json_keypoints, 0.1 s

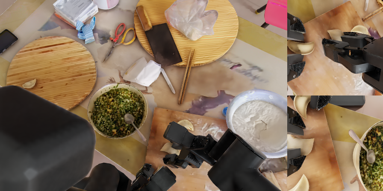R 295 -170 44, 8 47 -88, 99 -16 0, 27. L 208 -145 46, 57 -16 -81, -48 -86 -17, 27. Camera 52 -149 995, 40 11 -91, 28 -96 0
{"right": {"points": [285.6, -226.2, 149.4, 271.8, -166.4, 43.7, 317.9, -173.9, 43.8]}, "left": {"points": [140.3, -125.6, 143.1, 196.7, -165.2, 42.0, 219.6, -124.6, 50.0]}}

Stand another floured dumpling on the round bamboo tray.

{"right": {"points": [285.3, -226.5, 155.6, 272.5, -166.8, 49.9, 316.8, -174.0, 49.9]}, "left": {"points": [140.4, -124.9, 149.6, 197.3, -163.4, 48.6, 219.2, -124.5, 56.3]}}
